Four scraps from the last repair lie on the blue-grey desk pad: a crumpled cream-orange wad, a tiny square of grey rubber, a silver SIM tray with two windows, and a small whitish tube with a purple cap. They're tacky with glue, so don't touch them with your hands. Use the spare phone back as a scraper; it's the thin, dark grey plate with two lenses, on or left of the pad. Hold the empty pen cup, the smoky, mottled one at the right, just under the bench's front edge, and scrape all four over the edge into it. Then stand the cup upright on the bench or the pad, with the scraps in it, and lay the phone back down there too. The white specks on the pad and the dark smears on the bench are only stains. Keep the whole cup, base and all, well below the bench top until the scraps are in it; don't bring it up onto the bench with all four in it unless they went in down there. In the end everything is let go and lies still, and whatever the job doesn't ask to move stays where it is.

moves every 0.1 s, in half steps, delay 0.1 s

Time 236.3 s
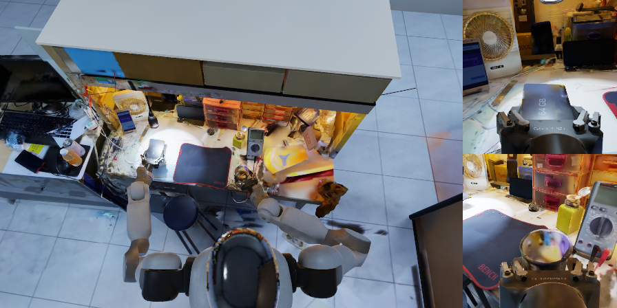C565 R508825372462549578590500544071e615770270 L392832410506535593599506491081e408782253

R500514498e491510489 L496520500501496488490
R500510498 L496512502501498494490
R500506502 L498512502
R500504502 L502512502
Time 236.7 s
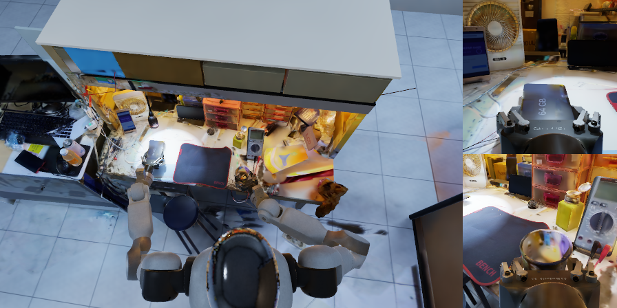C565 R508827372462550578590500544071e614771268 L391835410506535594600501493081e410783254

R500504500 L502514500
R500504500 L504514500
R498506500 L502512500
R498504500 L504508500
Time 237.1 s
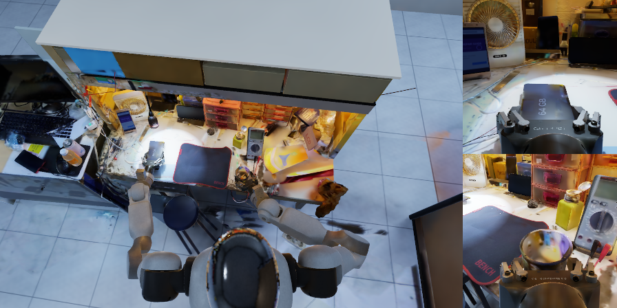C565 R508828372462550578590500544071e614772268 L391838410506535594600501493081e411783255

R498504498 L502504500e510504503
R498504498
R498504498
hold
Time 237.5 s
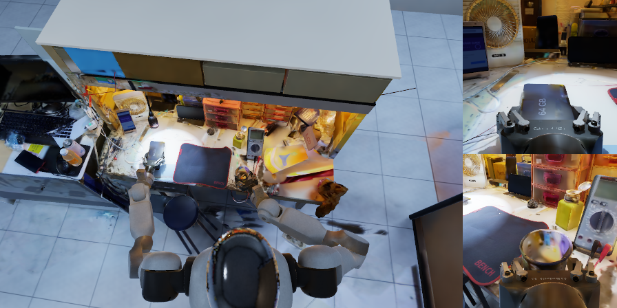C565 R508828372462549578590500544071e614772268 L391838410506535594600501493081e412784256

R498504498
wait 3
R500502498500502500526 L500502500500498500514
R500502498500502500526 L500502500500498500514
R500500500500500500521 L502502500500500500512
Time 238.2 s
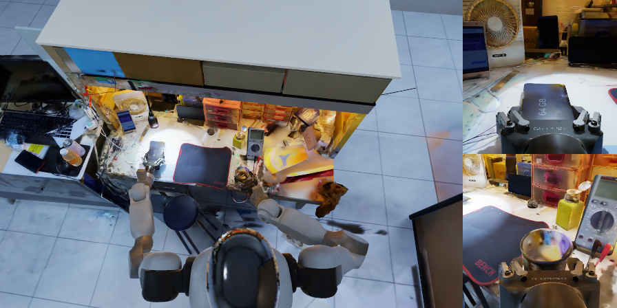C565 R508828371462550578590500543090e614772268 L391838410505534594600501494090e412784256

R502496502500500500506
R502496502
R502496502
R500496502
R507488487 L500482500
R514480473 L500464500
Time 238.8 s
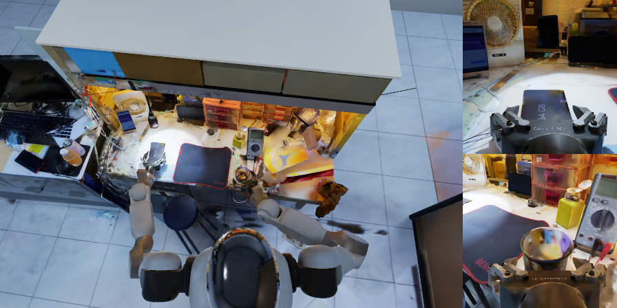C565 R509827370463550578590500543095e616770266 L392837410506535593600501493093e411784254

R522464450 L497434486
R526448436 L494414471
R521430444 L496414455
R511418461 L499420448
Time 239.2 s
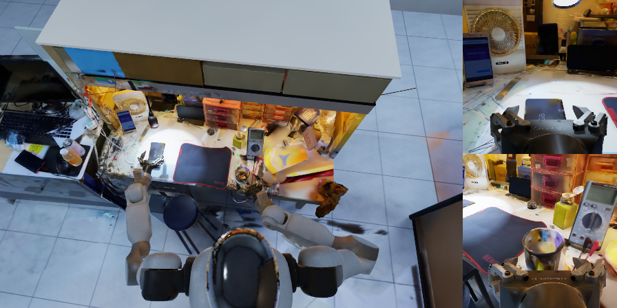C565 R514817360463550578590500543095e622766262 L391824403506535593600500494093e409783246

R504430480e516488479 L500442456
R499448488e506496482 L501456470
R501476494 L501474488
R500490498 L498488496
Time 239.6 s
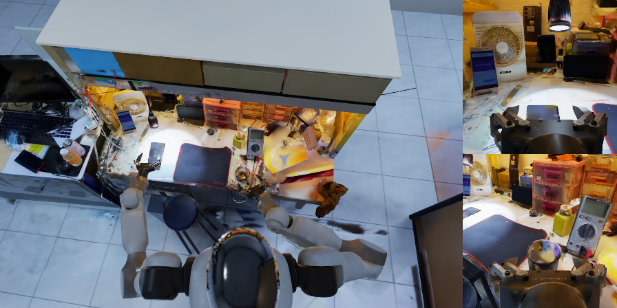C565 R514808358462549578590500543095e624764260 L391817397506535594600501493093e408782239

L498494500
L498496500
L498496500
hold
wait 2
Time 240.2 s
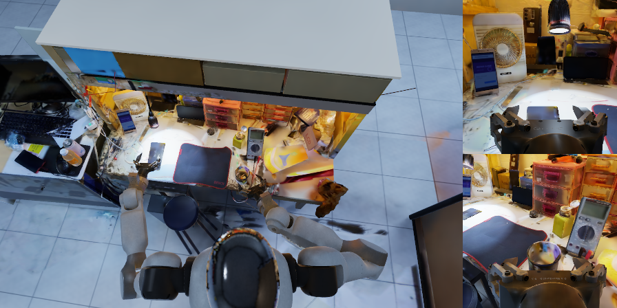C565 R515808358463550578590500543095e625763259 L391817397506535594600501494093e408782239

hold
hold
hold
hold
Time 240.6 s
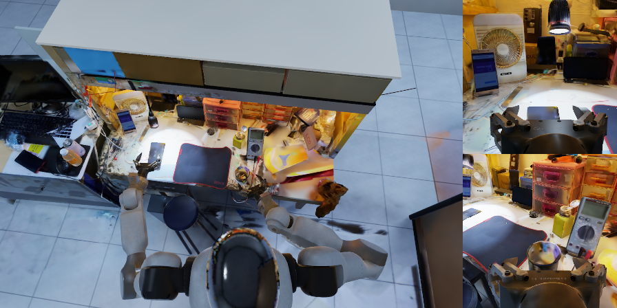C565 R515808358463550578590500543095e625763259 L391817397506535594600501494093e408782239

hold
hold
hold
hold
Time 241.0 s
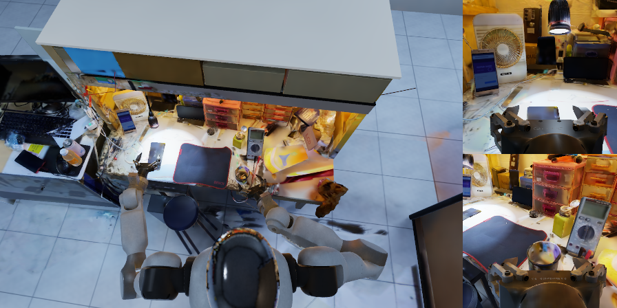C565 R515808358463550578590500543095e625763259 L391817397506535594600501494093e408782239

hold
hold
hold
hold
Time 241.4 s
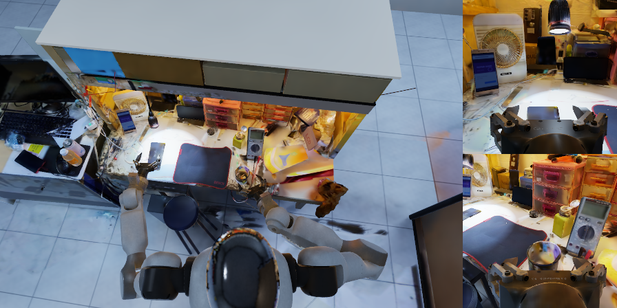C565 R515808358463550578590500543095e625763259 L391817397506535594600501494093e408782239

done
